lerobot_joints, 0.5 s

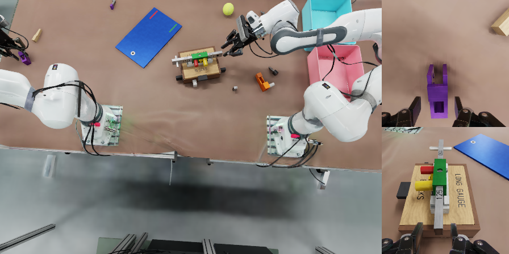R joints 125 -68 -104 -141 -51 154 -47, 380 -138 139, -15 69 -71, 97 23 1, 41. L joints 95 54 -52 -92 47 103 -3, 337 1026 41, -25 -15 -96, 51 -86 0, 50. Camera -246 9 1035, 22 1 -98, 6 -100 0
{"right_j1.pos": 125.5, "right_j2.pos": -67.9, "right_j3.pos": -103.6, "right_j4.pos": -140.7, "right_j5.pos": -50.8, "right_j6.pos": 154.2, "right_j7.pos": -47.1, "right_grip.pos": 48, "left_j1.pos": 95.3, "left_j2.pos": 54.2, "left_j3.pos": -52.2, "left_j4.pos": -91.8, "left_j5.pos": 47.3, "left_j6.pos": 103.3, "left_j7.pos": -2.8, "left_grip.pos": 59}

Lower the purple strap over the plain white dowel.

{"right_j1.pos": 125.5, "right_j2.pos": -67.9, "right_j3.pos": -103.6, "right_j4.pos": -140.7, "right_j5.pos": -50.7, "right_j6.pos": 154.2, "right_j7.pos": -47.1, "right_grip.pos": 47, "left_j1.pos": 95.0, "left_j2.pos": 55.8, "left_j3.pos": -50.8, "left_j4.pos": -92.7, "left_j5.pos": 49.0, "left_j6.pos": 106.6, "left_j7.pos": -4.8, "left_grip.pos": 59}
